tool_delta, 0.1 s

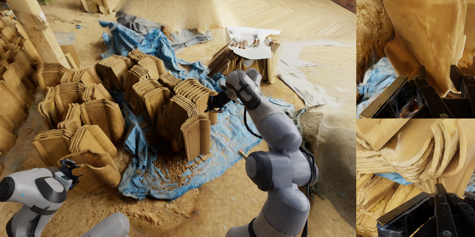R 166 750 712, -64 77 -3, 44 33 -83, 0. L -496 797 351, 4 85 53, -31 -49 81, 41. Camera 1113, -1 75 66, 100 1 0

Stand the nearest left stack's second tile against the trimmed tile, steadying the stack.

R500500500500500500500 L498475490499501503499
